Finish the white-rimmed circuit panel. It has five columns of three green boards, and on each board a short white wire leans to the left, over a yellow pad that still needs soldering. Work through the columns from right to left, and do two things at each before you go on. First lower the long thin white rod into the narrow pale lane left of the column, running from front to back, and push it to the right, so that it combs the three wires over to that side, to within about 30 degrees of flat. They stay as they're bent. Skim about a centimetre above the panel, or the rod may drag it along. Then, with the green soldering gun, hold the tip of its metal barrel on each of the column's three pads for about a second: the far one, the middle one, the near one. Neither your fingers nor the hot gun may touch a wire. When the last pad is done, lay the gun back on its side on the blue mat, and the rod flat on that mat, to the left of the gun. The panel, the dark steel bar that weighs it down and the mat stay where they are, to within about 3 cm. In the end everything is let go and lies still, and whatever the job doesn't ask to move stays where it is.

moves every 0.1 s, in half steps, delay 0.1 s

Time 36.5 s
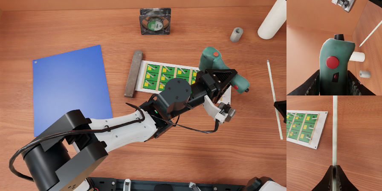C568 R590661305467575557594534509006 L549629314589502546504599488033

R408514503488514495496 L427424518513490483490
R440512499488516499496 L446426509513494483490
R446516497488518497496 L447422513515492483490
R438518501488518495496 L439420517517488481490
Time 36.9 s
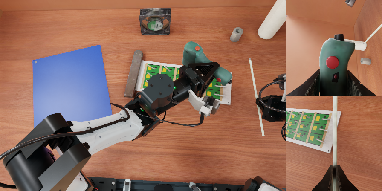C568 R577661307471578556595531507006 L539628319585502552505599488033

R420518502490516493496 L423418528517482481490
R450516499490518495496 L441418517517486483490
R454518498490522493496 L443422517517486483490
R446518503491520488496 L439426519517486485490
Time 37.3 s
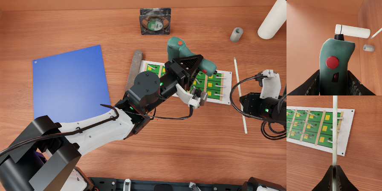C568 R565662309474581553596528504006 L529628325579501562507599489033

R428514506491518488496 L425432530515482487490
R458514500493520490496 L443428519517486487490
R462512506495522490496 L445428517515486487490
R453510512495522486496 L441434519515486489490
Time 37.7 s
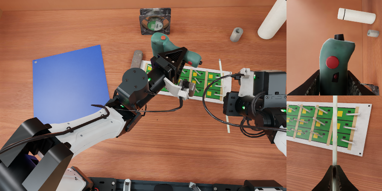C568 R553664310479584550597524501006 L519627331571501571508599490033

R435508517495520486496 L427438528513482489490
R459496522501520488496 L445438519515488489490
R461492526503522490496 L447442519516488491490
R451492527503520488496 L445446523514486491490
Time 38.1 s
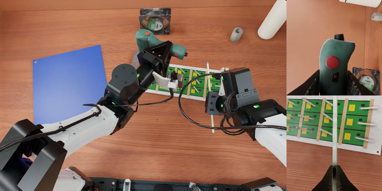C568 R543666310485587547598519496006 L509628337562502579509599490033

R431494526501518488496 L434450533514482491490
R455494520501518490496 L451448523516488491490
R463498520503518490496 L451454523514488493490
R465500520503516490496 L447460529512486495490
